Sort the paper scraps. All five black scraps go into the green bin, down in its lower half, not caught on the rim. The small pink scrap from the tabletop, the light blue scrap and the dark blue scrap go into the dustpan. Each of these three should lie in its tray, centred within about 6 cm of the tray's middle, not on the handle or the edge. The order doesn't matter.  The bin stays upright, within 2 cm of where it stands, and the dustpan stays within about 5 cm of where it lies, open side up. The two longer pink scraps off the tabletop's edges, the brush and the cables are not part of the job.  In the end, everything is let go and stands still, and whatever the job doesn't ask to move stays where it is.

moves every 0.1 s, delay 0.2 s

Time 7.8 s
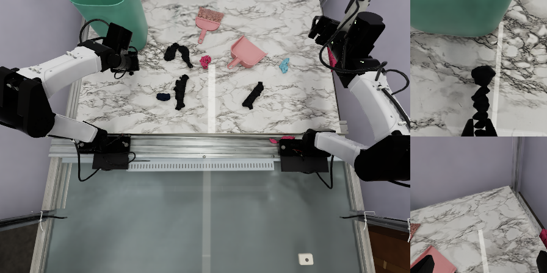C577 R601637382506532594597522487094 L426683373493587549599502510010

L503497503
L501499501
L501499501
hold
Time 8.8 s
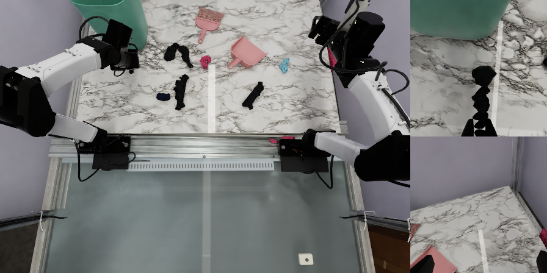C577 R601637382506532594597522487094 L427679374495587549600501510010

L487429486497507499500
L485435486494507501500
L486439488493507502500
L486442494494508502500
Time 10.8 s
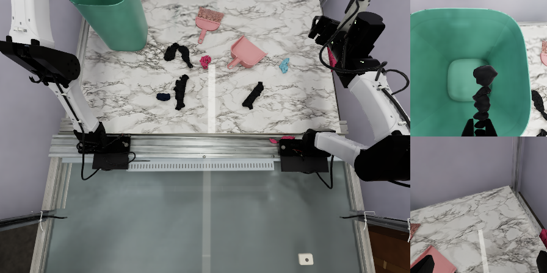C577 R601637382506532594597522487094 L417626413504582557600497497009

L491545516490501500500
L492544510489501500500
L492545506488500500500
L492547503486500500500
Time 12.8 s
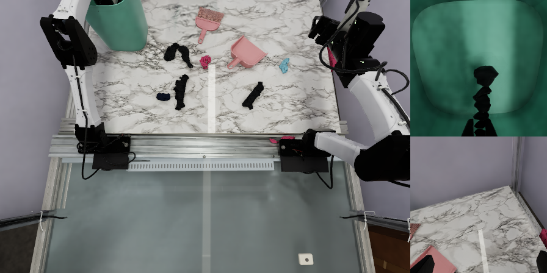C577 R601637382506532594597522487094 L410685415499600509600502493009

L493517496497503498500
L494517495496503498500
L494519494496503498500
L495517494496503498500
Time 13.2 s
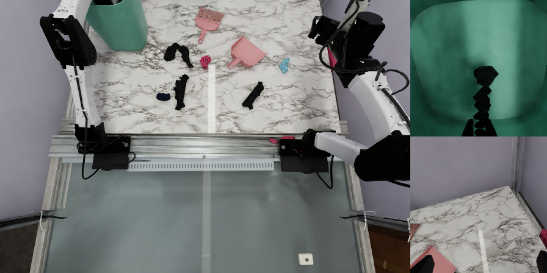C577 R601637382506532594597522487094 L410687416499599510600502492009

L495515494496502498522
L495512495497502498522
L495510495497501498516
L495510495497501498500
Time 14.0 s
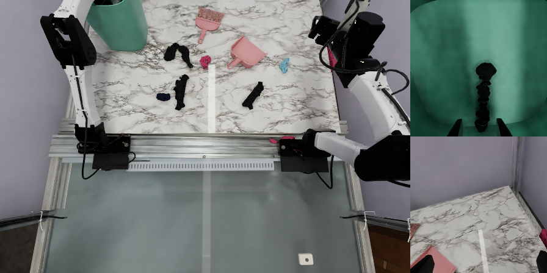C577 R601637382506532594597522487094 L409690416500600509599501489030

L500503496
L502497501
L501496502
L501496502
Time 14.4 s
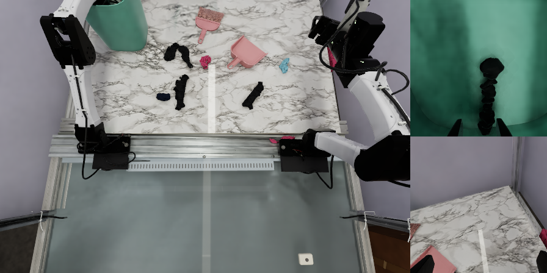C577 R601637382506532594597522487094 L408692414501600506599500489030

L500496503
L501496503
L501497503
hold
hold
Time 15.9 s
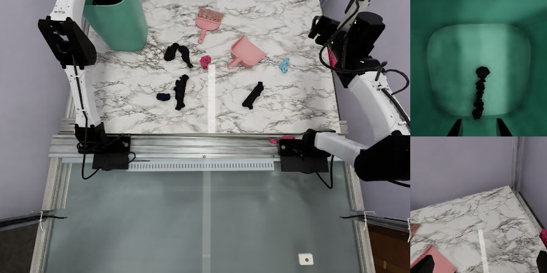C577 R601637382506532594597522487094 L410676420502598518600499497030

L511427498519496496500
L514428493518497497500
L517431487516498497500
L524432476515498497500
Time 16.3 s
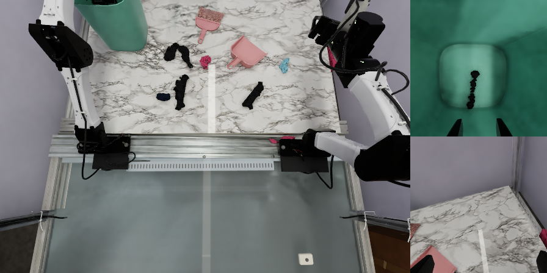C577 R601637382506532594597522487094 L413653421504593536600496501030

L529428466514497497500
L530436460511496498526
L530446462509495498526
L526464464505494500517
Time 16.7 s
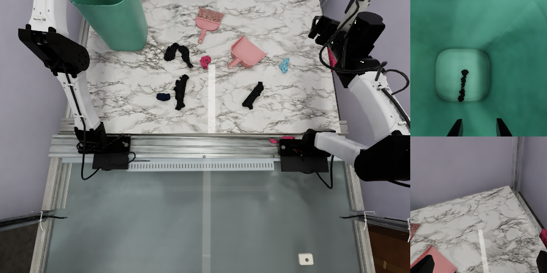C577 R601637382506532594597522487094 L421639415507589545600492500035

L515483475501494501500
L517493476499494501500
L521496475499494502500
L528496471499493502500
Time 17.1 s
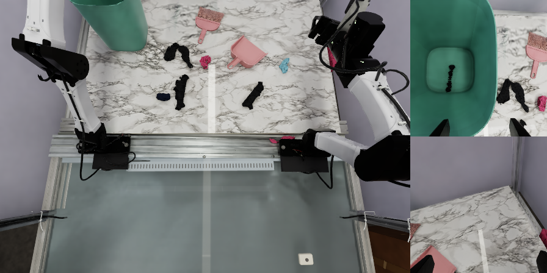C577 R601637382506532594597522487094 L432629405509587549600490500056

L522491477501495501500
L521497481501494501500
L518507486499493501500
L521515487497492502500
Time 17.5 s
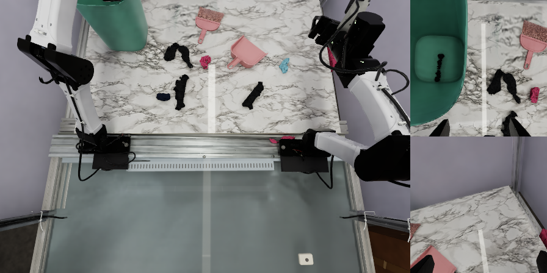C577 R601637382506532594597522487094 L442631398508589545600491500056

L519508491500494502500
L521513494500494502500
L519524497498493503500
L522534499496492503500
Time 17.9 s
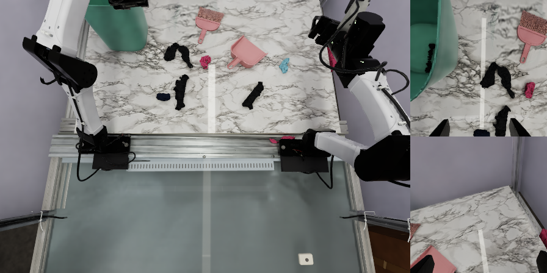C577 R601637382506532594597522487094 L449634394506591541600492503056

L517527503498493502500
L521529504498494502500
L521531504498494502500
L524535503498494502500
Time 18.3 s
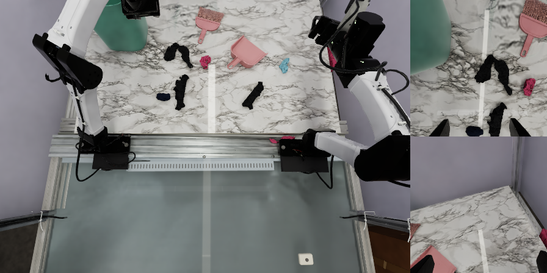C577 R601637382506532594597522487094 L456643392503594535600494507056

L518530503499495503500
L520531502499495503500
L520531502499494502500
L522537502498494502500
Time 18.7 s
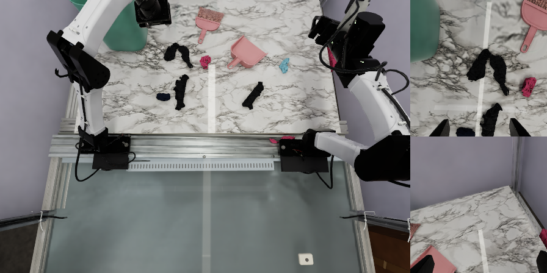C577 R601637382506532594597522487094 L462652391501595531599496510056

L517532501499495503500
L518534500499495503500
L518533500499495502500
L520535500499495502500
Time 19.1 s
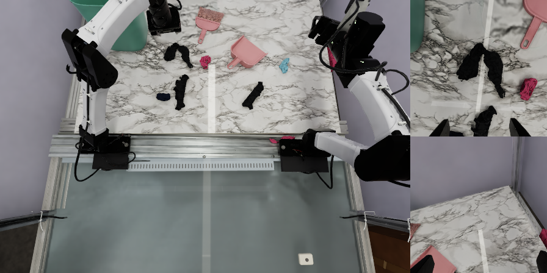C577 R601637382506532594597522487094 L468661390499596527599497513056

L516532500499495502500
L514531499499496502500
L512525499499496502500
L511522499500496501500
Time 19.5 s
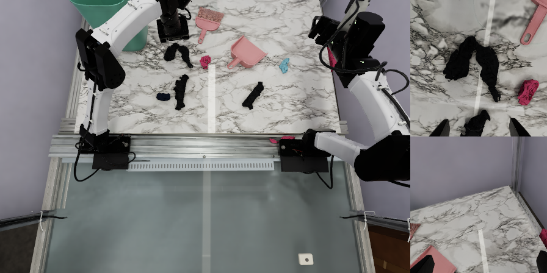C577 R601637382506532594597522487094 L473670389498597524599499515056

L511521499500497501500
L510516500501497501500
L508513499
L506513499
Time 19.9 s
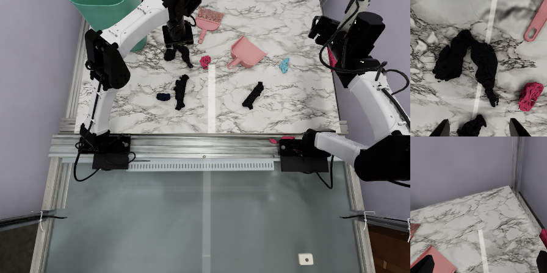C577 R601637382506532594597522487094 L477676389497598522599500517056

L506512499500498501500
L505512499
L505513499
L505510499
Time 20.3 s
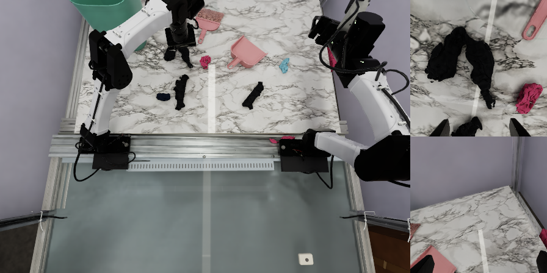C577 R601637382506532594597522487094 L478679388496598521598500518056

L505506499
L503505499
L502505499
L501505499
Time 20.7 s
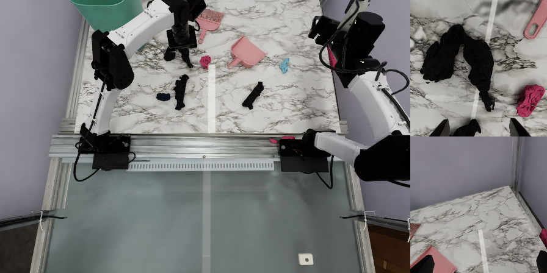C577 R601637382506532594597522487094 L479680388496598521598500518056

L501505499
L501505499
L500503499
hold
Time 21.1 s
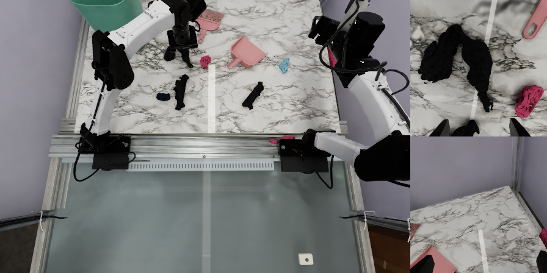C577 R601637382506532594597522487094 L480681388496598521598500519056

L498502501
L497501501
L497501501
L498500501
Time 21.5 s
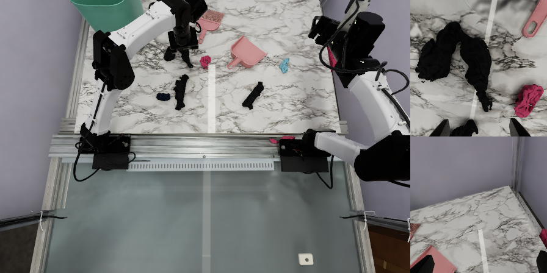C577 R601637382506532594597522487094 L480681388496598521598500519056

hold
hold
hold
L503512499500496500500
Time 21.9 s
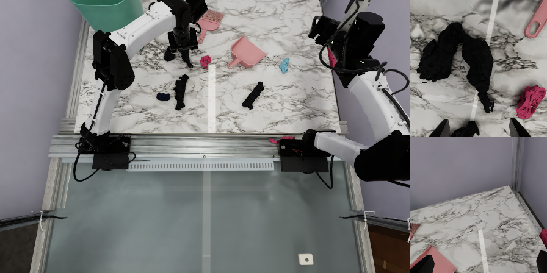C577 R601637382506532594597522487094 L480682388495598521598501519056

L506525498500493500500
L509538497499490500500
L512546496499489500500
L510540500501492499500
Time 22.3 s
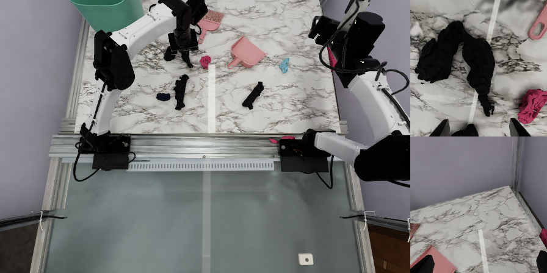C577 R601637382506532594597522487094 L480687387493598520597502524056

L506532504502494498500
L503519507503497498500
L504510509503498497500
L503505507502499498495
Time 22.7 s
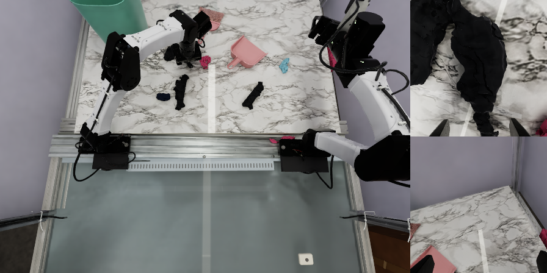C577 R601637382506532594597522487094 L482699386491598518596503529056

L501503504501499499495
L500502502500499499494
L499501502500499500494
L499500501500499500494
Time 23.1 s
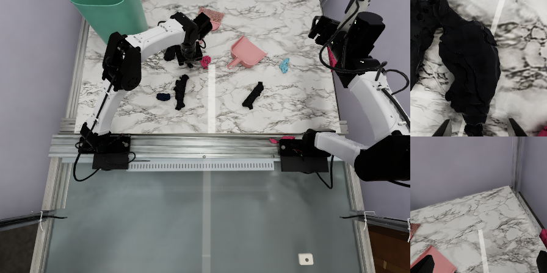C577 R601637382506532594597522487094 L483700387492598520596501529052

L499500501500499500494
L499499501500499500494
L499499501500500499494
L499499501500500500494
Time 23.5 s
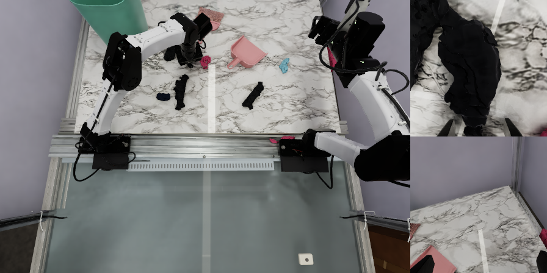C577 R601637382506532594597522487094 L483701387492598520595501530043

L499499501500500500494
L499499501500500500494
L499499501500500500494
L499499501500500500494
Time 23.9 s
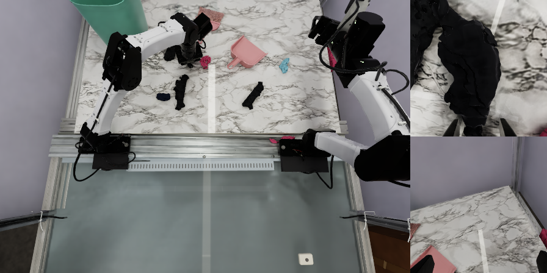C577 R601637382506532594597522487094 L483701387492598520595501530035

L499499501500500500494
L499499501500500500494
L500499501500500500494
L500499501500500499494
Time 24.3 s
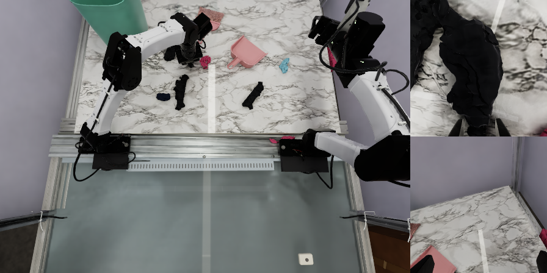C577 R601637382506532594597522487094 L483701388492598520595501530028

L501499501500500499494
L501499501500500499494
L501499500500500500494
L501499499500501500494
